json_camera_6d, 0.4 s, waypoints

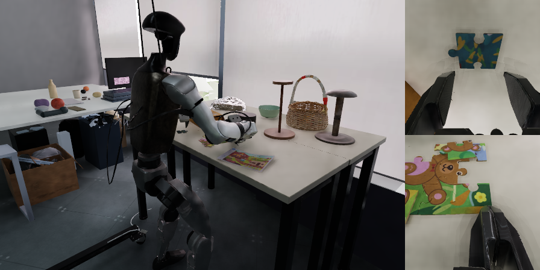R 125 22 1115, -32 25 92, 91 -18 36, 0. L -112 -44 1260, -5 84 55, -95 13 -28, 54. Camera 400, 0 -94 -33
{"right": {"position": [0.125, 0.022, 1.115], "rotation": [-0.253, -0.952, 0.171, 0.914, -0.177, 0.364], "gripper": 0.000}, "left": {"position": [-0.112, -0.044, 1.260], "rotation": [0.303, 0.535, -0.789, -0.952, 0.126, -0.280], "gripper": 0.054}}

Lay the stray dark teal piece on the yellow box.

{"right": {"position": [0.125, 0.022, 1.115], "rotation": [-0.256, -0.951, 0.173, 0.913, -0.178, 0.368], "gripper": 0.000}, "left": {"position": [-0.112, -0.034, 1.263], "rotation": [0.295, 0.537, -0.791, -0.954, 0.123, -0.272], "gripper": 0.054}}
